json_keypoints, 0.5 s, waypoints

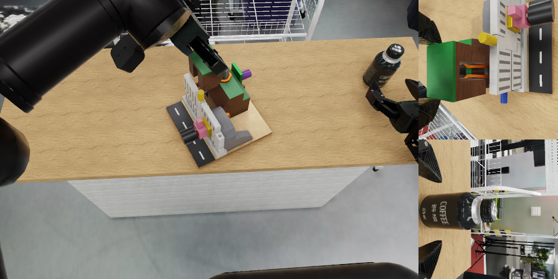R 624 -441 160, 97 -1 -26, -1 -100 0, 84. L 611 14 282, 21 -46 -86, 91 41 0, 70. Camera 136 55 827, 45 -2 -89, -5 -100 0
{"right": {"points": [507.9, -440.5, 191.5, 624.1, -389.1, 160.5, 623.5, -493.2, 160.3]}, "left": {"points": [585.2, 69.3, 385.6, 651.4, 32.7, 282.2, 569.9, -4.4, 282.0]}}

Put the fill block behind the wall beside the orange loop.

{"right": {"points": [508.0, -440.7, 191.8, 624.1, -389.0, 160.7, 623.6, -493.4, 160.4]}, "left": {"points": [585.1, 69.9, 371.7, 633.0, 25.0, 268.3, 588.1, 4.4, 268.2]}}
